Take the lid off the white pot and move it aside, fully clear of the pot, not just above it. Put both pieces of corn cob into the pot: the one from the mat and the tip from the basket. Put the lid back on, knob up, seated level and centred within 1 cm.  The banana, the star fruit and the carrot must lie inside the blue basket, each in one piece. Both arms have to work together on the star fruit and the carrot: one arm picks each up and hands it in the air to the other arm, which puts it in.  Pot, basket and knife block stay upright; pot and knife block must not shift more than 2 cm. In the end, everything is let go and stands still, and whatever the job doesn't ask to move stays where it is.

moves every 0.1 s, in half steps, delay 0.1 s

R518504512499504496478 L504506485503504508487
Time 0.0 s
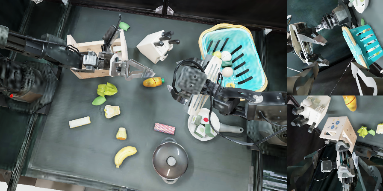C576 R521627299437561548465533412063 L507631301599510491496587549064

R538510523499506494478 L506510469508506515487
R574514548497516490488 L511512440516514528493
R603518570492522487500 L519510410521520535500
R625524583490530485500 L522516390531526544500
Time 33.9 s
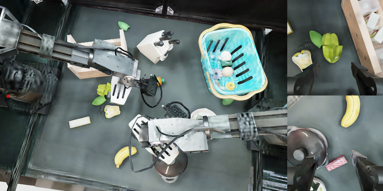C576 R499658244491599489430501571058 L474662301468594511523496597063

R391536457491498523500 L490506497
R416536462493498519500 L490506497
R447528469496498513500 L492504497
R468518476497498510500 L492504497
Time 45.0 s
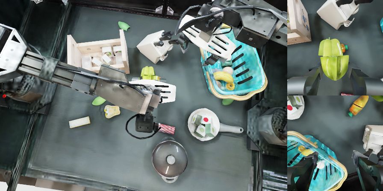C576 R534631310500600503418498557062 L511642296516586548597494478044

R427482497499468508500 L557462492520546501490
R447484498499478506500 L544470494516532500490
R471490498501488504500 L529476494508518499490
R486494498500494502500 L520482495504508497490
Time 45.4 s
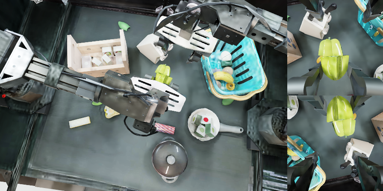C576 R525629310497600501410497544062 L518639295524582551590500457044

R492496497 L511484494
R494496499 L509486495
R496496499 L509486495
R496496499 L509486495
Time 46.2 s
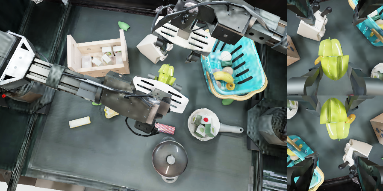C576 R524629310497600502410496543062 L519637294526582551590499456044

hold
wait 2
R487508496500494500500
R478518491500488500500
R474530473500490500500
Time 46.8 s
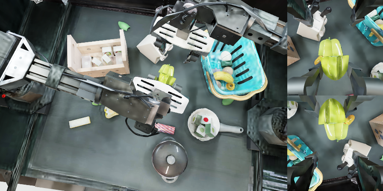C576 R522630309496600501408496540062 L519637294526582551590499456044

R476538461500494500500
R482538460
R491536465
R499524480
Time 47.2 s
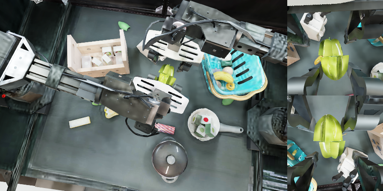C576 R518635303495600502407495537062 L519637294526582551590499456044

R503514492
R506508499
R506508501
R506508499
R506508499
R506506501
R506506501
R506506499
R506506499
R506506501
R506506501
R506506499
R506506499
R506506501
R506506501500502498460
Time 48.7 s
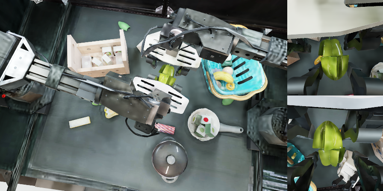C576 R518636302495600502407495536062 L519637294526582551590499456044

R506506499500502498460
R504506499500502498460
R504506501500502500460
R504506501500502500460 L504500501
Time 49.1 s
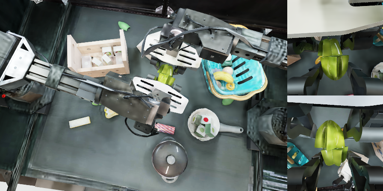C576 R518636302496600502407496536041 L519637294525582552590500456044

R504506499500502500460
R502504500 L502500502500502498521
R502504500 L502500502500502498520
L502498502500500498517
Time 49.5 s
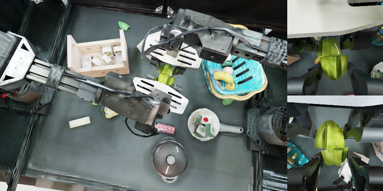C576 R518637302496600502407495536041 L520637294527582551589498455061

R504502499 L496498503
R506502499 L494500503
R506502499 L494500503
R504500499 L494500503
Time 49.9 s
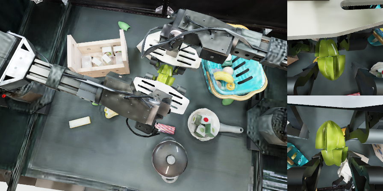C576 R518637302496600502407495537041 L520637294527582551589498455063

L488494484
L479488467
L469480438497516505500
L464472420491534507500
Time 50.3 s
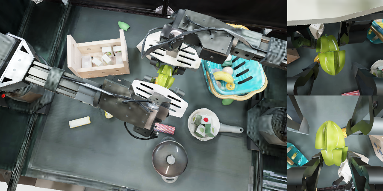C576 R518637302496600502407495537041 L518636289527582550588500453063

R522498511 L464492447486558516500
R541498520500498502490 L467518483485572524500
R575490546503496506490 L475548534483568525500
R605484566506496511490 L478568572483558523500
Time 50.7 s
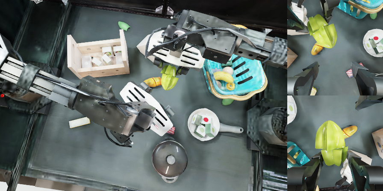C576 R524638304496600501406496534041 L512637280535589530558504419063

R627482581508500513490 L481580590484550518500
R636482585512502514490 L481586592486548514500
R640488585516504514490 L482584585489544508500
R637492583518504514490 L481582580488538504500
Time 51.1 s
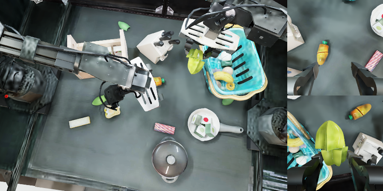C576 R547635319487599508407486533041 L510650295534593512526503403063

R629526578520506513490 L481578565492528501500
R622556573522508511490 L485576551494518499500
R582600551515506506490 L486570530494508503500
R549628531508504503490 L486562514495502505500
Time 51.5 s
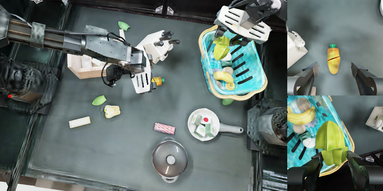C576 R567643332481596520410475535041 L509661305537593503510499400063

R518628512 L487542506497498505500
R509618505 L484528504499496506500
R505594503 L485522506499496506500
R505576503 L486518504499496506500
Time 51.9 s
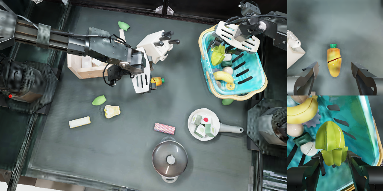C576 R569662333480596522410474534041 L509664305537593502509499400063

R506562497 L484518504497496507500
R509556495 L484518504497496507500
R506534497 L484518504497496507500
R501514504 L484518504497496507500
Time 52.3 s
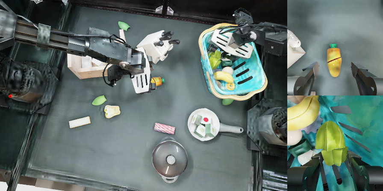C576 R569670333480596522410474534041 L509664305537593502509499400063

R501508504 L485518506499496506500
R501506504 L485518506499496506500
R501506504 L484518504499496506500
R499504504 L486518504497496507500
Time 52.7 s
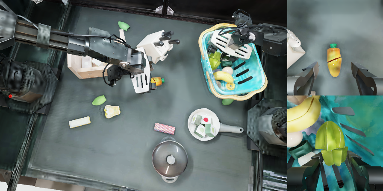C576 R569671332481596522410474534041 L509664305537593502509499400063

R499504504 L486518504497496507500
R499504504 L486518504497496507500
R501504506 L487518506499496506500
R501504506 L487518506499496506500
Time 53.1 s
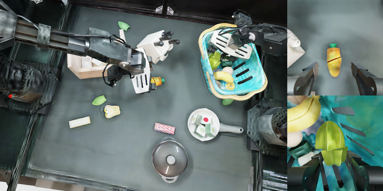C576 R569671333481596521410474534041 L509664305537593502509499400063

R501502504 L487518506499496506500
R501502504 L486518504497496507500
R501502504 L486518504497496507500
R501502504 L486518504497496507500
R501502504 L487518506499496506500
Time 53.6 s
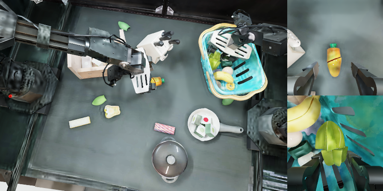C576 R569671333481596521410474534041 L509664305537593502509499400063

R501502504 L487518506499496506500
R501502504 L487518506499496506500
R501500504 L486518504499496506500
L486518504497496507500
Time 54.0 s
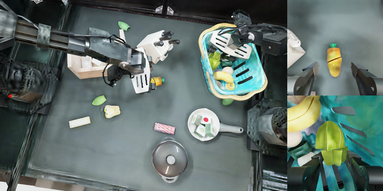C576 R569671333481596521409475534041 L509664305537593503509499400063

L486518504497496507500
L486518504497496507500
L487518506499496506500
L487518506499496506500
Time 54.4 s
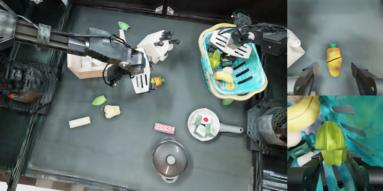C576 R569671333481596521409475534041 L509664305537593502509499400063

L481542507497496507500
L475566508497496507500
L477574509497496507500
L481572509499496506500
L483560509499496506500
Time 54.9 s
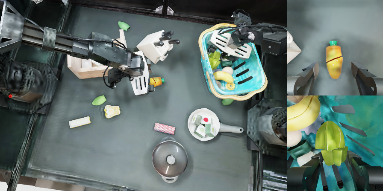C576 R569671333481596521409475534041 L508672305537593502509499400063

L483550507499496506500
L485536506497496507500
L485526506497496507500
L483520507499494506500
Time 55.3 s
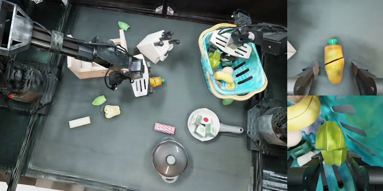C576 R569671333481596521409475534041 L508677305537593502508499400063

L483518509499496506500
L488510504499496506500
L494502501497496507500
L496502501497496507500
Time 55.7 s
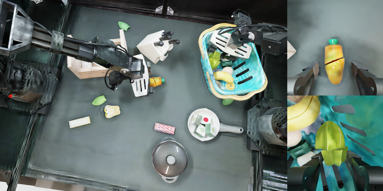C576 R569671333481596521409475534041 L508676305536593502509499400063

L494504503499496504500
L492508503
L492508501
L490510503499496504500
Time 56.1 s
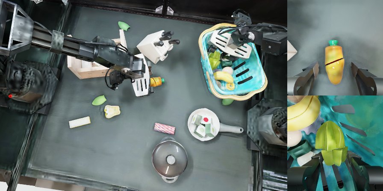C576 R569671333481596521409475534041 L508676305536593502509499400063

L490510501497496505500
L490510501497496505500
L492510503499496504500
L492510503
L492510503
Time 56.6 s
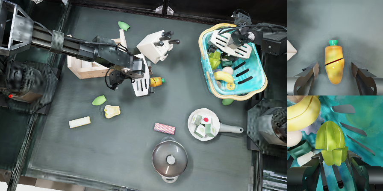C576 R569671333481596521409475534041 L508676305536593502509499400063

L490510503499496504500
L492510501497496505500
L492510501497496505500
L492510503
L490510503
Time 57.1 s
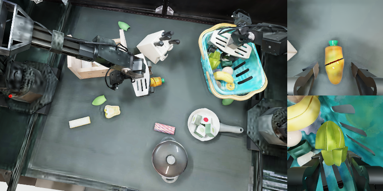C576 R569671333481596521409475534041 L508675305536593502509499400063

L492510503
L484524504
L475536510
R500500500500500500519 L475536508499496504460
R500502500500500500519 L479526507499496504460
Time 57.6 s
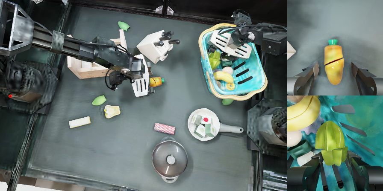C576 R569671333481596521409475534043 L508677305537593502509498400049

R500500500500500500516 L481520507499496506460
L481520507499496506465
L483518507499496506465
L481518507497496507466
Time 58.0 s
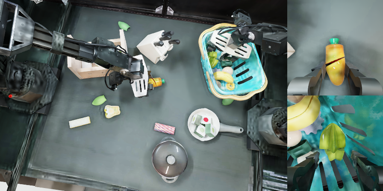C576 R569671333481596521409475534058 L508678305537593502508499400035

L481520507497494507490
R500480500 L483500507497494510490
R500460500 L482480505498494514490
R498418502 L489436506499494510490
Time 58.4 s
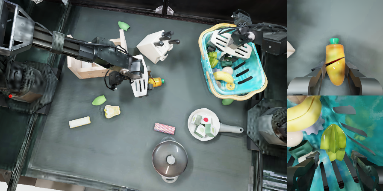C576 R570669332482596520409476534058 L506677305534594502509499400035

R497386505 L500398502
R488362502500500502500 L510372503500482498490
R478352499498502500500 L516362502502470498490
R446362488490502497505 L522378499506454499490
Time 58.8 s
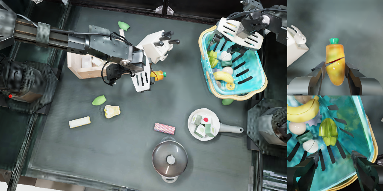C576 R568649333482596519410476535058 L509656306534594506518500402035

R412378476481498495505 L524400499510444499490
R382406467477498491500 L527416502513434494490
R367428463474500490500 L527428506515430492490
R367442463478500489500 L525436506516430488490
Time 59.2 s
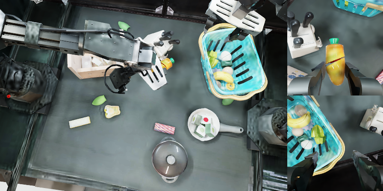C576 R551631328487599506409485540062 L515639307533591526556504417035

R373446464482502490500 L523440507516432486490
R395454471487502494500 L519450505514442484490
R411458475491502495500 L517458506512448484490
R437468481495502497500 L511472504510462486490
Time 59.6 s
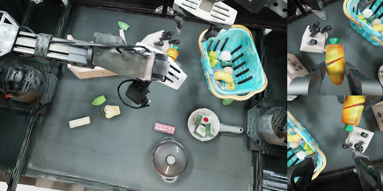C576 R532623324492600497410494542062 L520628308529584545583501444035

R453476485498502498500 L507480505507472491490
R474482490 L503492504503486495490
R489486492 L498500502502492500490
R495490493 L498504500
